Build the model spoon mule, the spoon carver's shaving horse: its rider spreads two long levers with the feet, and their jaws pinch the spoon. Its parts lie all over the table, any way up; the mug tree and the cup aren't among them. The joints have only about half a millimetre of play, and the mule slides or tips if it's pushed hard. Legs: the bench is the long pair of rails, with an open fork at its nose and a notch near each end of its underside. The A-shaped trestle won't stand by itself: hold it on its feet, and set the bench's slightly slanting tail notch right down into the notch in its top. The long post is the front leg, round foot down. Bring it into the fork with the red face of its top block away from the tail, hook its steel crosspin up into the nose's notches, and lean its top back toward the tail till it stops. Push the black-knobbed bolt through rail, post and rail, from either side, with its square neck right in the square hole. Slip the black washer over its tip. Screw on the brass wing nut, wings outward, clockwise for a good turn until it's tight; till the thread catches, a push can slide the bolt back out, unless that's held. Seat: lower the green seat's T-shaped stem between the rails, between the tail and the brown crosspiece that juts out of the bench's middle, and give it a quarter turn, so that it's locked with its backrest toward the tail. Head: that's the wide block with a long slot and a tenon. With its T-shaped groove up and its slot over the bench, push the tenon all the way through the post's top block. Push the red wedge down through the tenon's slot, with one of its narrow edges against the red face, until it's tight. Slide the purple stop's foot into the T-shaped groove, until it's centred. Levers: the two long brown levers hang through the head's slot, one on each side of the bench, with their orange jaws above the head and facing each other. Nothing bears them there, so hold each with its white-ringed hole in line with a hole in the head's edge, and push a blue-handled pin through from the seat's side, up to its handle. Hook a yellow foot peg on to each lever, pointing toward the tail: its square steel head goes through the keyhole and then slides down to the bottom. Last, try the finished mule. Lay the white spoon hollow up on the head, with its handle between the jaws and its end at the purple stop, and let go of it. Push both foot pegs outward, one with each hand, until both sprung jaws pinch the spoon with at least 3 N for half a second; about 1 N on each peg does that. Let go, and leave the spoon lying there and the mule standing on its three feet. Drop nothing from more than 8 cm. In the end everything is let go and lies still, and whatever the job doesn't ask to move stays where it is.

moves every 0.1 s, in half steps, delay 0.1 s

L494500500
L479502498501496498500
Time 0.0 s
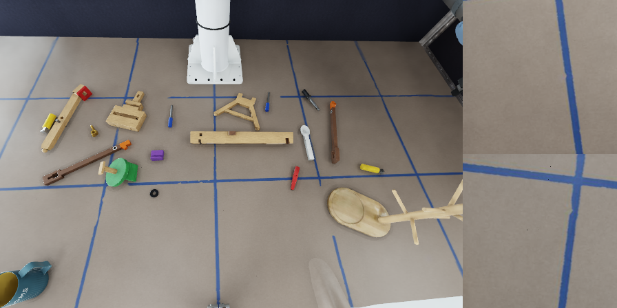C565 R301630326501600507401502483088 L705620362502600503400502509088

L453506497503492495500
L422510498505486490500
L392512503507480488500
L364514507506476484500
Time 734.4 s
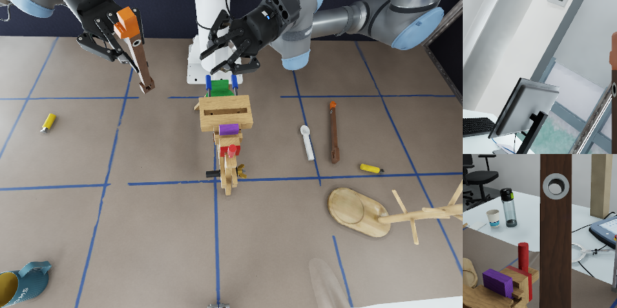C565 R461574332562547438426508433018 L490569333426508433438452563032

L385420491
L428446496
L460468497
L481484499
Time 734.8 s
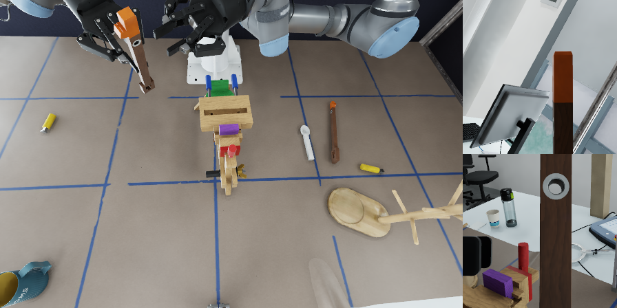C565 R461574332562547438426508433018 L474559331426508433438452563032

L490492501
L496496499
hold
hold
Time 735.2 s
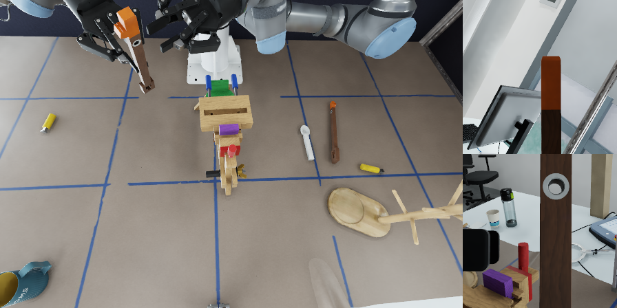C565 R461574332562547438426508433018 L472557331426508433438452563032

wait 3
L486502488
L457504461
L443504448
L450502452
L464500465
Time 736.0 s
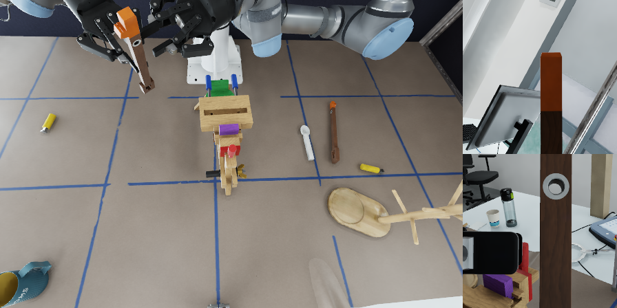C565 R461574332562547438426508433018 L468558328426508433438452563032

L479500479
L490498488
L496498495
hold
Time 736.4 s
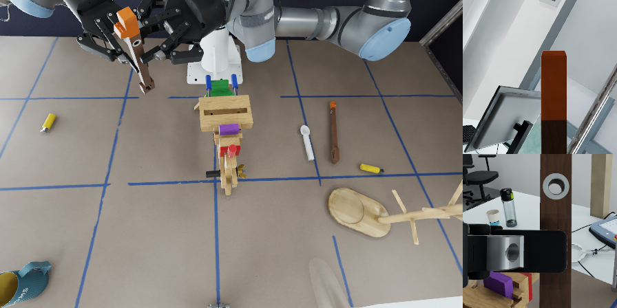C565 R461574332562547438426508433018 L464558324426508433438452563032

L503500503
L506500505
L506500505
L506500505
L503502503
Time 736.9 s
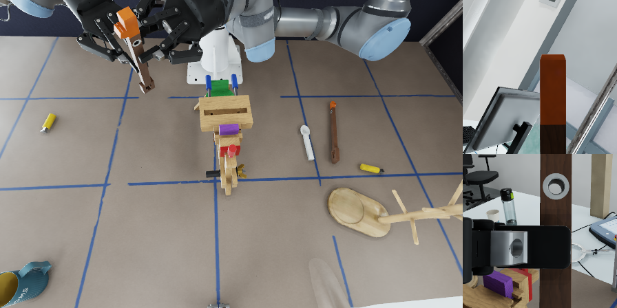C565 R461574332562547438426508433018 L464558324426508433438452563032

L501504502
L498504501
L498504501
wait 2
L498502499501500502468
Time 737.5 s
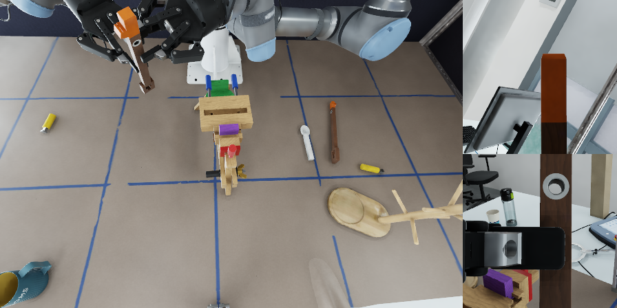C565 R461574332562547438426508433018 L465558325426508433438452563032

L499500498501500502468
L500500500501500502468
hold
L500496500500500500476
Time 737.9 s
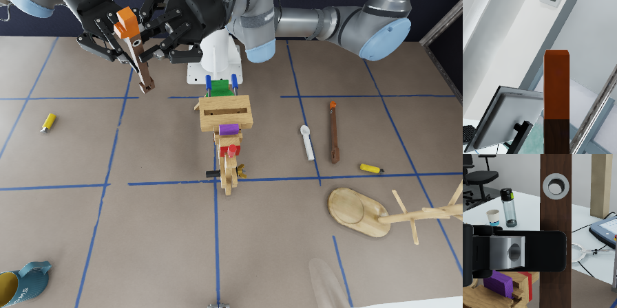C565 R461574332562547438426508433018 L465558324426508433438452562020

L500496500500500500486
L500496500500500500486
L500496500500500500486
hold
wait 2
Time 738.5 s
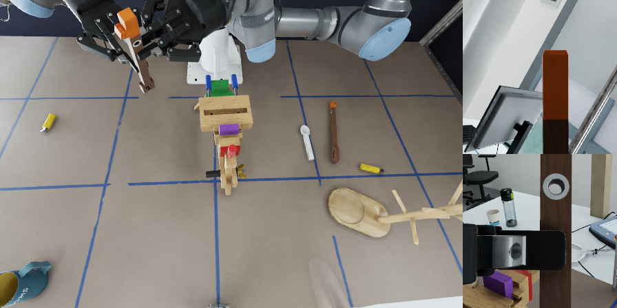C565 R461574332562547438426508433018 L465558324426508433438452562015

hold
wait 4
R500502500500500500518
R500502500500500500518
R500502500500500500518
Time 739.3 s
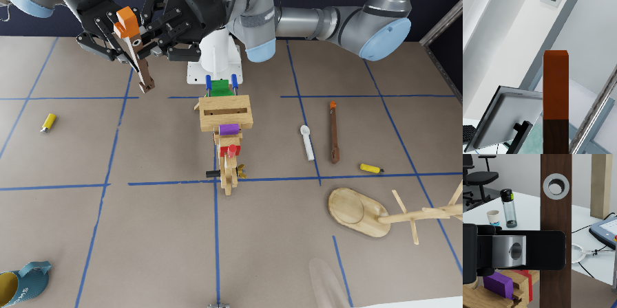C565 R461574332562547438426508433018 L465558324426508433438452562015

R500502500502500501518
R500502500502500501509 L500506500
L500508500
L500506500
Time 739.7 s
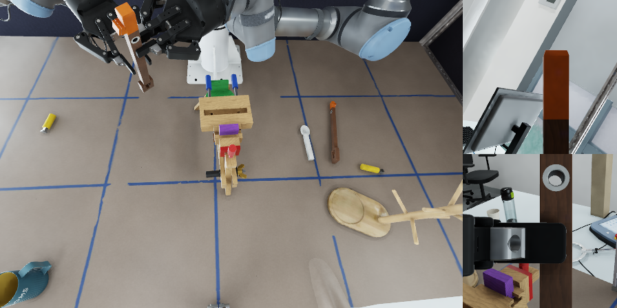C565 R461574332562548438426509433036 L464557325426508433439452563015

L500506500
L500506500
L500506500
L500506500
L500504500
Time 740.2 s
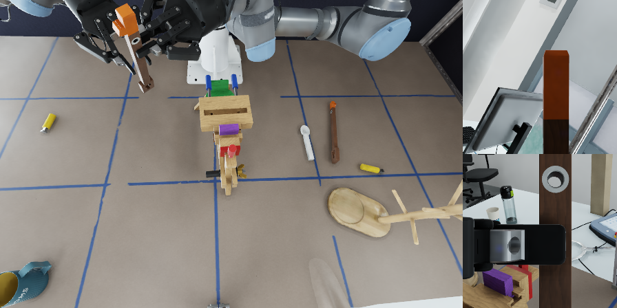C565 R461574332562548438426509433036 L465558324426508433438452562015

hold
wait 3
R482490518
R445466554
R410436589
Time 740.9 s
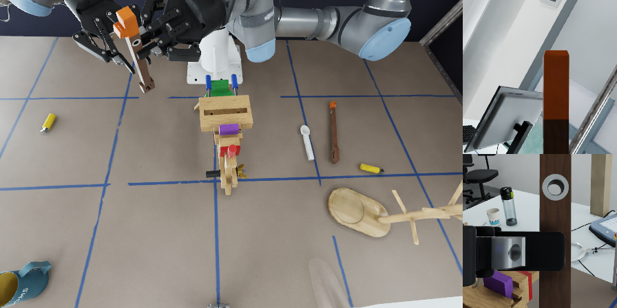C565 R461573332562548438426509433036 L465558324426508433438452562015

R404428597
R423440577
R451458552
R473478529
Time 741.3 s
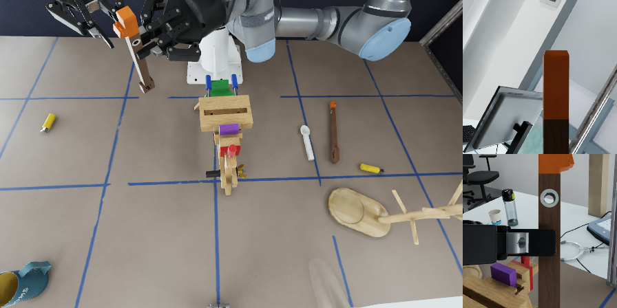C565 R450566342562548438426509433036 L464558324426508433438452562015

R488490514
R493496506
R497500503
hold
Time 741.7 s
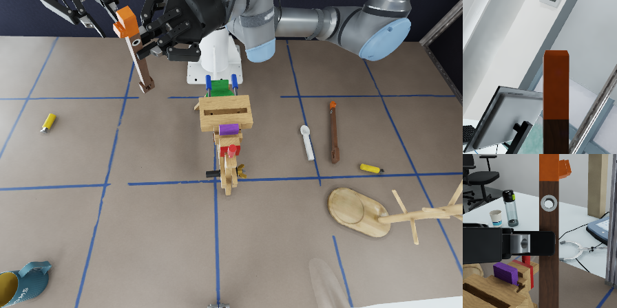C565 R448564345562548438426509433036 L464558324426508433439452562015

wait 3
L527478465494502495490
L580434403483504486490
L610412373478506482490
L599422389480504483490
